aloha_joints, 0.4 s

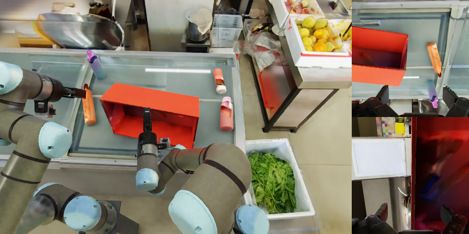R joints 142 -67 127 -228 -134 -77, 392 105 283, 98 12 -16, -17 5 -98, 88. L joints 72 -127 111 -104 -83 -14, 372 366 439, 51 -2 -86, 3 100 -1, 87. Camera -90 -43 1056, 53 3 -85, 5 -100 0
[1.256, -2.224, 1.943, -1.819, -1.445, -0.241, 1.00, 2.478, -1.174, 2.216, -3.974, -2.339, -1.340, 1.00]

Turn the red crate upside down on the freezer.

[1.256, -2.224, 1.943, -1.819, -1.445, -0.241, 1.00, 2.437, -1.149, 2.184, -3.973, -2.298, -1.357, 0.52]
